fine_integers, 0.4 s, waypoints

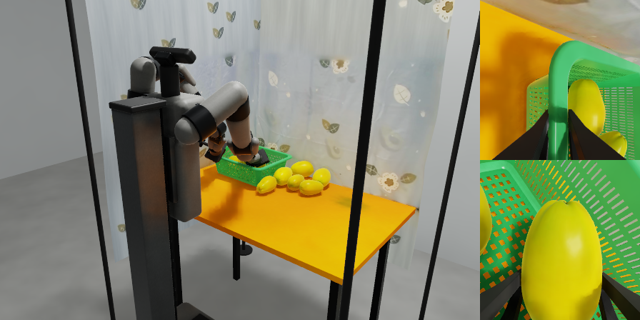R 625 130 45, 70 37 -61, 68 -62 40, 61. L 460 250 104, 63 48 -62, 71 -3 70, 16. Camera -812 -937 720, 72 60 -34, 64 -77 0
62478,12994,4545,24521,13610,13836,6084,46041,24955,10414,17146,20384,12652,1558

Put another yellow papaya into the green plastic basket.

62439,13258,4266,24546,13667,13772,7498,46081,24893,10493,17130,20491,12591,851
